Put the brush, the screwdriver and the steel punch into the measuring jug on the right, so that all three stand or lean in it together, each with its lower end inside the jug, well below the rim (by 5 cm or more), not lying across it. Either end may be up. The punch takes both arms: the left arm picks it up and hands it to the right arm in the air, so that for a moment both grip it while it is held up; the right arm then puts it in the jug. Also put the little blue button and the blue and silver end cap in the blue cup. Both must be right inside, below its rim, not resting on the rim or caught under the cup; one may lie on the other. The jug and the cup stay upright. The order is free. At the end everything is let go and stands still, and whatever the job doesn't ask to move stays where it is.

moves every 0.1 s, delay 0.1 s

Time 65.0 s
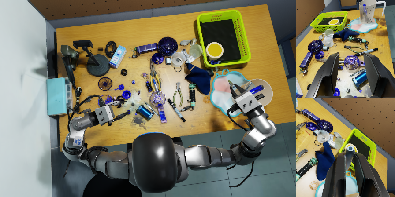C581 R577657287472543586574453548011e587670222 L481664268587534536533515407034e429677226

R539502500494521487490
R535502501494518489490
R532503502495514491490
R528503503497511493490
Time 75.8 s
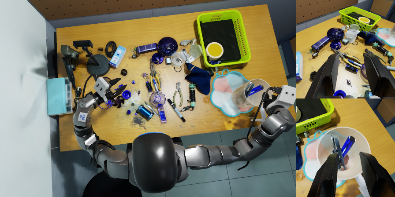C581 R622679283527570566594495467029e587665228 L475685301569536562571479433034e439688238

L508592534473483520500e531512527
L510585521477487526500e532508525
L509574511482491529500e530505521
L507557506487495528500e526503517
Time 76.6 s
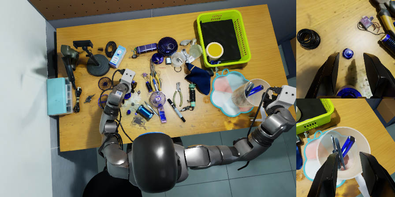C581 R622679283527570566594495467029e587665228 L480728310529582549589496455034e456693250

L503495503503501502500
L504494503
L503494503
L503495503
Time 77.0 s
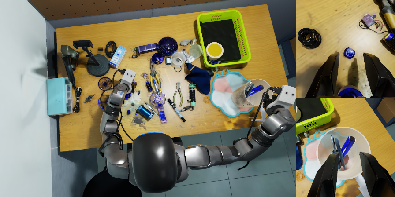C581 R622679283527570566594495467029e587665228 L480728310527582550589497455034e456693250

L503494503
L503494503
L503494503
L503494503
L503495503
L503495503
L502496502
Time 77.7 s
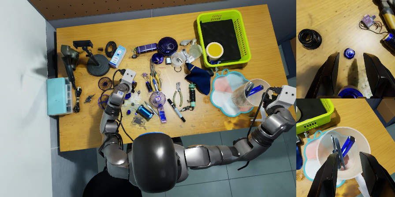C581 R622679283527570566594495467029e587665228 L480728310527582550589498455034e456693250

L502496502
L502496502
L501497502
L501497502
L501497502
L501497502
L501497502
L501498501
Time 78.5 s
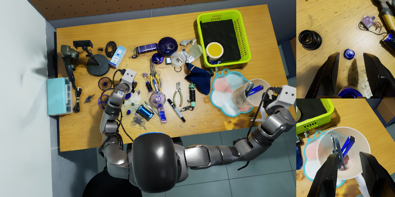C581 R622679283527570566594495467029e587665228 L480727310528582551589498455034e456693250

L501498501
hold
hold
hold
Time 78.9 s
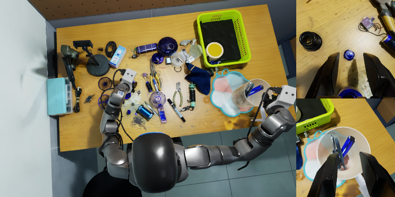C581 R622679283527570566594495467029e587665228 L481727310528581551589498455034e456693250

hold
L500506501e501501499
L500520502e502505497
L499533503e503508494
L499533500e503508494
L499520499e502504496
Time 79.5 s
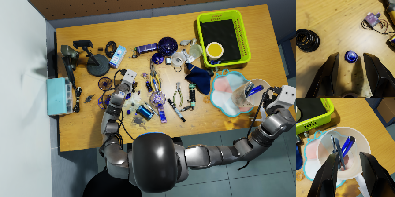C581 R622679283527570566594495467029e587665228 L480734311527581552589499455034e457694249

L500508499
L500504498
L500504497
L500504497
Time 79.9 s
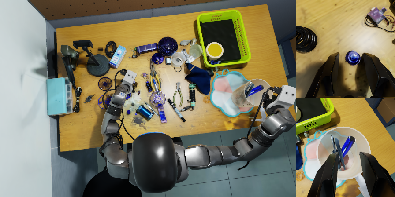C581 R622679283527570566594495467029e587665228 L480735312527581553589500455034e457695248

L500504497
L500504497
L500504497
L500504497
L500504497
L500504497498500499466
L500504497498500500466
L500504497498500500481
L500504497498500500481
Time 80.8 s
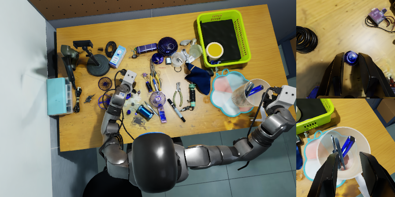C581 R622679283527570566594495467029e587665228 L480735312527580553589500455020e457695248

L500504497498500500481
L500504497
L500503497
L500496496
L499488495
L496481489498504500490
L494475486501506498490
L492470476502511498490
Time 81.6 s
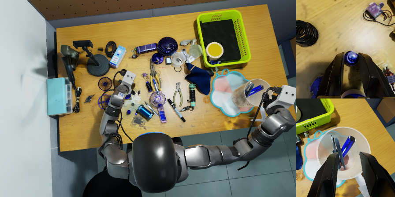C581 R622679283527570566594495467030e587665228 L477731309527582550588500452020e453694247

L492468467501515497490
L488465462501517498490
L488464460500518498490
L497475474500512497490
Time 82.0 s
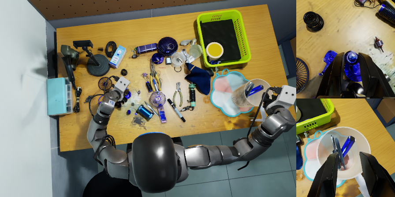C581 R622679283527570566594495467030e587665228 L471722296536582544578500437020e442690241

L503486489501506497490
L505494499501502497490
L500496501
L499496502
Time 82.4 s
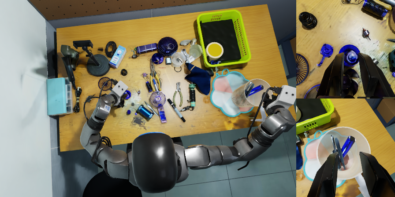C581 R622679283527570566594495467030e587665228 L472719293540582542574498433020e438688238

L499496502
L499496502
L499496502
L498496502
L499496502
L499496502
L499496502
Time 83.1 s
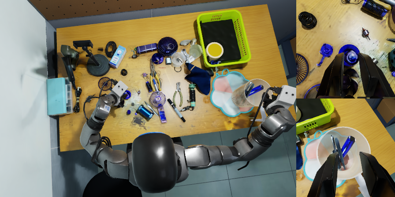C581 R622679283527570566594495467030e587665228 L472719293540582542574498433020e438687238

L499497502
L499497502
L499497502
L499497502
L499497502
L499497502
L499497502
L499497502
L499498501
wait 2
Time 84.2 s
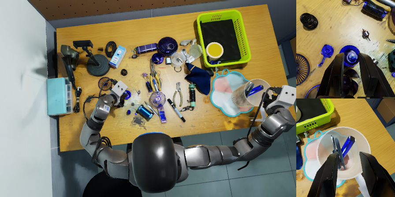C581 R622679283527570566594495467030e587665228 L472718293540581542574498433020e438688238

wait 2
L500508502e501504498
L501526503500499499490e503511493
L500544501e506517488
L500543499e505515488
L499524501e503508494
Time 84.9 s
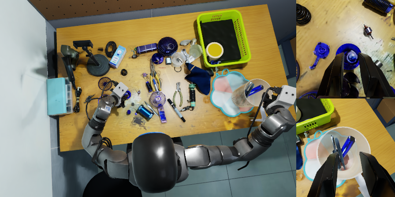C581 R622679283527570566594495467030e587665228 L472729292542581542575496434020e439691236

L500509502
L500504500
L500503499
L500503499
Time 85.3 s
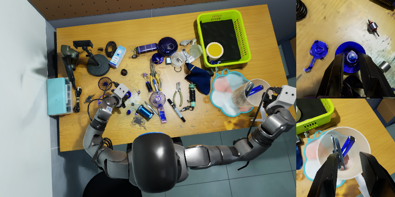C581 R622679283527570566594495467030e587665228 L472731293541580543575497434020e440692234

L500503499
L500503499
L500503499
L500503499
L500503499
L500502499
L500502499
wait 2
L500501499500501501514
L500501499500501501508
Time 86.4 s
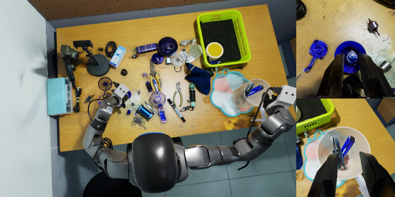C581 R622679283527570566594495467030e587665228 L472731293541581543575498433021e440692234

L500500500500500500505
hold
hold
hold
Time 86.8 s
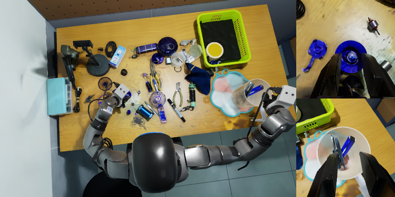C581 R622679283527570566594495467030e587665228 L472732293540581542574498433028e440692235

L500482500
L500465500
L501452499
L501451498
L501469497
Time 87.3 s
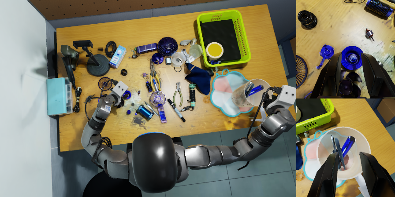C581 R622679283527570566594495467030e587665228 L472718294540581544575500434028e439689238

L501487496
L500498497
L501498499
hold
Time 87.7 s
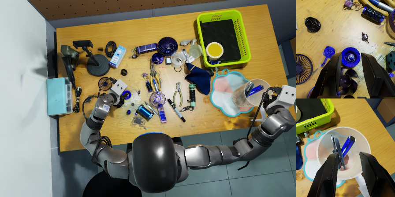C581 R622679283527570566594495467030e587665228 L472715293540581543575499434028e438686240

hold
hold
hold
hold
hold
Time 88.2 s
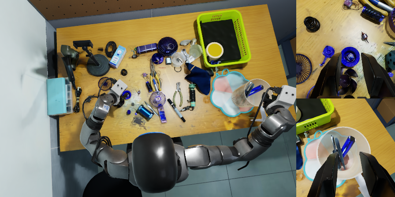C581 R622679283527570566594495467030e587665228 L472715293540581543575498434028e438686240

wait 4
Le499499500
L501501500501500501500e500500499
L503504499e500502498
L505506499503501501500e501504497
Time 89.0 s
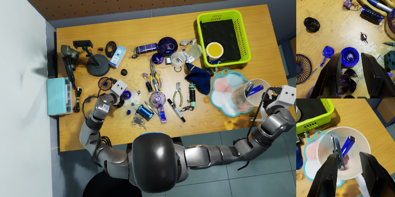C581 R622679283527570566594495467030e587665228 L472714293540581544575499434028e438686239

L508509497503501501500e501506495
L510510496504501501500e501507494
L512510494504500500500e501508493
L514510493504499500500e502509492
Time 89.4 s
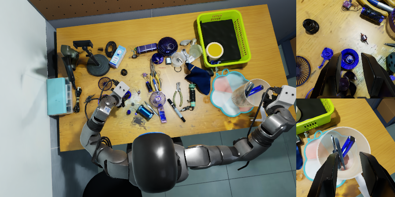C581 R622679283527570566594495467030e587665228 L474717292538579548575503434028e438688238

L515509492505499499500e502509492
L516508491505498498500e502510490
L516508490505497498500e502510489
L517506488504496497500e503510489
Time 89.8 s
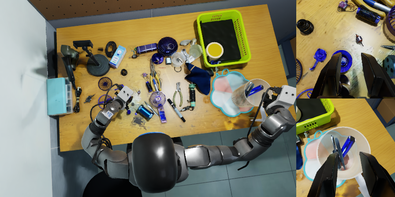C581 R622679283527570566594495467030e587665228 L479719290537576554577507437028e439691234

L515506486503495497500e503510488
L514506484502494496500e503510487
L513505483501492496500e503509486
L512504481501491495500e503509486
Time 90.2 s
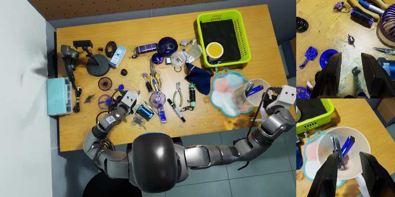C581 R622679283527570566594495467030e587665228 L482721286534572560583508444028e440694230

L511504479499491495500e503508485
L508504478498491496500e503508486
L507503478497491496500e503507487
L505504477496491497500e503507487
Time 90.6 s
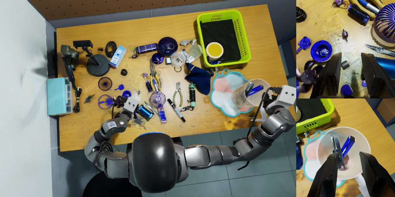C581 R622679283527570566594495467030e587665228 L484721280529571564589504455028e440697226

L504504477495491497500e503506488
L503505478494492498500e503505489
L502505479494493498500e503505489
L502505480494494498500e503504490
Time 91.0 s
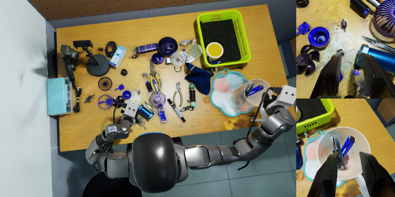C581 R622679283527570566594495467030e587665228 L483721274523573564594502465028e441698222

L502505482494495498500e502503491
L502504485495497499500e502503493
L503504488496499499500e502502495
L504504491497500499500e502502496
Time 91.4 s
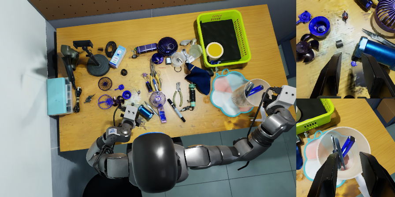C581 R622679283527570566594495467030e587665228 L483722270520575563595500470028e442699220

L503504493
L503504494497500499500
L504505494497501499500
L504505494497501499500
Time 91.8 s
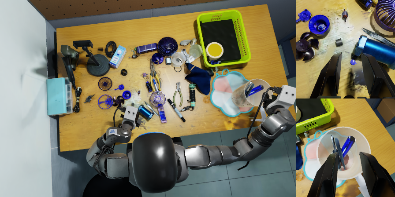C581 R622679283527570566594495467030e587665228 L483722270519575563596500470028e442699220

L503504494
L503504494
L503504495
L503504495
L503504495
L503504495
L503504495
L503504495
L503504495
L503504495
L503504495
L503504495
L503504495
L503504495
L502504495
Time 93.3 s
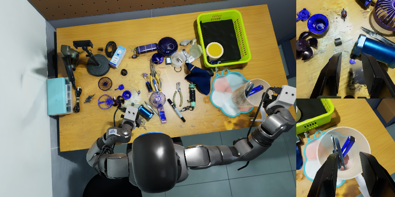C581 R622679283527570566594495467030e587665228 L483722269520576562595500470028e442699219

L502503496
L502503496
L502503496
L502503496
L502503497
L502503497
L502508496499500499495
L502513496499500499495
L500516497
L500515498
L501514497
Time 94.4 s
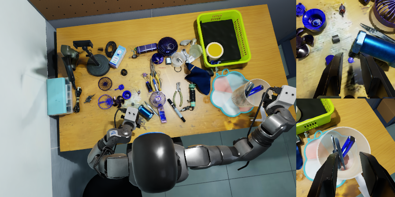C581 R622679283527570566594495467030e587665228 L484726269521576562595499470023e443700216

L501513496
L501511496
L501510496
L502510496
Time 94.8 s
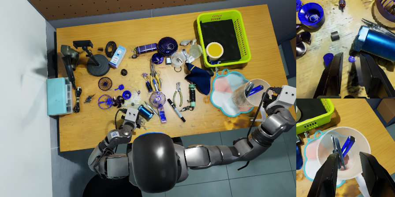C581 R622679283527570566594495467030e587665228 L483729269520576562595499470023e443701214

L502510496
L502509496
L502509496
L502508496
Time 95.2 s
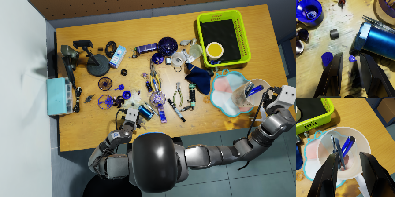C581 R622679283527570566594495467030e587665228 L483731269520576562595499470023e443701213

L502508496
L502507496
L502507495
L502507495
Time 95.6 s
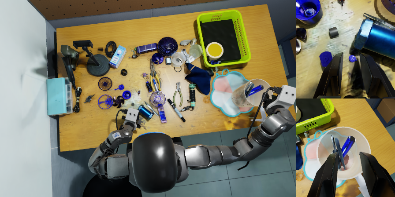C581 R622679283527570566594495467030e587665228 L484733269520576562595499470023e443701212

L502507495
L502507496e497498500
L502508495e497497500
L502507495
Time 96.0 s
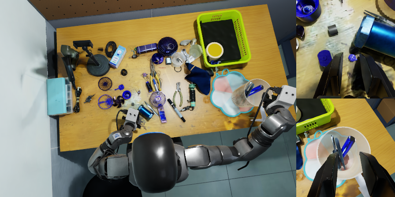C581 R622679283527570566594495467030e587665228 L483735268520576562595499470023e443700212

L503506496
L502506496
L502506496
L502504495
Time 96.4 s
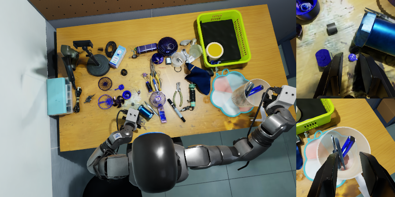C581 R622679283527570566594495467030e587665228 L484735269520575562595499470023e443700212

L502504495
L502504495
L502504495
L502504495
L502504495
L502504495
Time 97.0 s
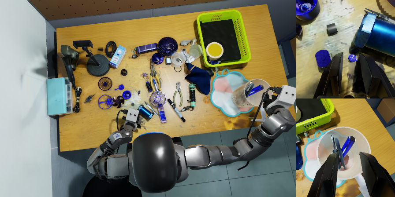C581 R622679283527570566594495467030e587665228 L484735269520575563596499470023e443700212

L502504495
L501503495
L501503495
L501503495498501500477
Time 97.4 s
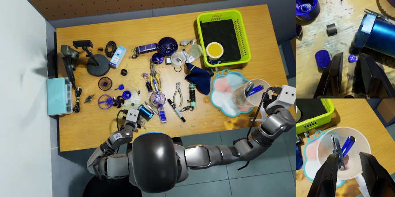C581 R622679283527570566594495467030e587665228 L484735269520575563596499471023e443700212

L501503495498501500477
L501503495498501500490
L501503495498501500492
L501503495498501500492
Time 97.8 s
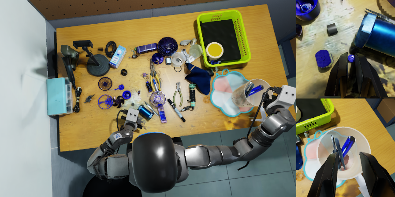C581 R622679283527570566594495467030e587665228 L484735269520575563596499471009e443700212

L501503495498501500492
L501503495
L501503495
L501493496
L501483497
L499477502
L497471512502500500492
L490469525501503500492
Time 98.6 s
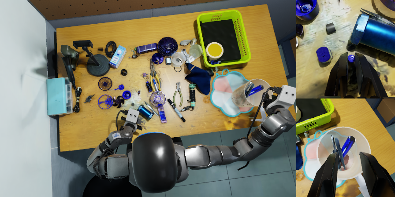C581 R622679283527570566594495467030e587665228 L484730268521577560595499469009e441698216

L483467535501506499492
L478466543500507499492
L478466544500507498492
L478464546500507497492
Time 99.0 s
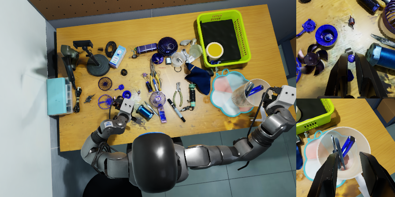C581 R622679283527570566594495467030e587665228 L478719281526577559591501459009e437691228

L476464547500506498492
L482475532500503498492
L488487517
L495494507
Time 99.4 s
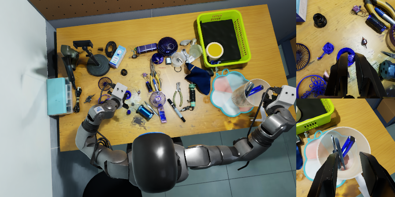C581 R622679283527570566594495467030e587665228 L473713291532578553588497452009e435684237

L496491508504498500492
L496491509504498500492
L497491509504498500492
L497491508504498500492
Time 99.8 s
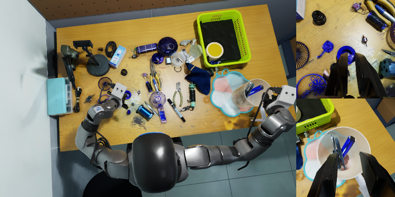C581 R622679283527570566594495467030e587665228 L472713291532579553588497452009e435684237

L497490508504498500492
L498490508504498499492
L498490508504498499492
L498490509504498499492
L498490509505498499492
L498490509505498499492
L498490509505498500492
L498489508504498499492
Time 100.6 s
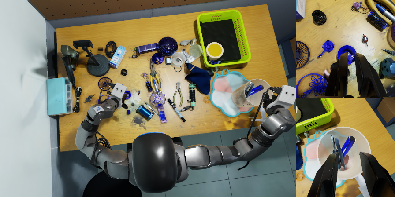C581 R622679283527570566594495467030e587665228 L472713291532579553588497452009e435684237

L498490508504498499492
L498490508504498499492
L498489508504498499492
L498489508504498499492
L498490508504498499492
L498490508504498499492
L498489509504498499492
L498489508504498499492
L498490508504498499492
L499490508504498499492
L499490508504498499492
L499496508504498499492
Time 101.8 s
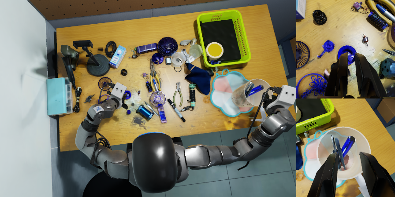C581 R622679283527570566594495467030e587665228 L472713291531579553588497453009e435684236

L499502509504498499492
L498506510505498499492
L498506511505498500492
L498506511505499500492
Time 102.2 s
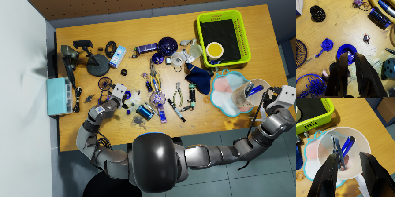C581 R622679283527570566594495467030e587665228 L472718291531579553588497453009e436686235

L499505511505499500492
L497505510505498500492
L497499510505498500492
L498498511505498499492
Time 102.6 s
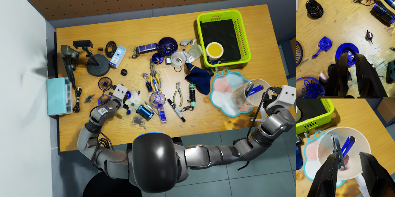C581 R622679283527570566594495467030e587665228 L472722291531579553588497452009e436688234

L498499510504498499492
L498501510504498500492
L498500510504498500492
L498499510504498500492
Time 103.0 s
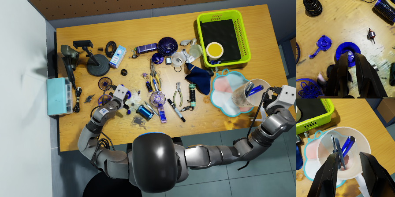C581 R622679283527570566594495467030e587665228 L472725292531579553588497452009e436688233

L497499510504498499492
L498498510504498499492
L498498510505498500492
L498497510505498500492
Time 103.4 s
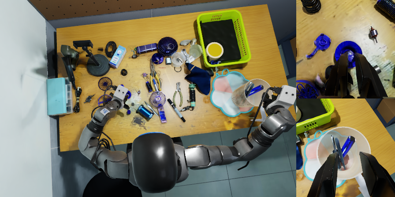C581 R622679283527570566594495467030e587665228 L472727292531579553588497453009e437689233

L498496510504499500492
L498496510504499500492
L498496509504499500492
L498494511505498500492
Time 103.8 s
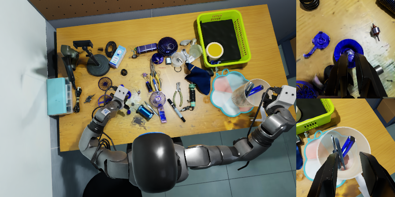C581 R622679283527570566594495467030e587665228 L472729292531579553588497453009e437690232

L498495510505498500492
L498495510504498500492
L497496510504499500492
L498496510504499499492
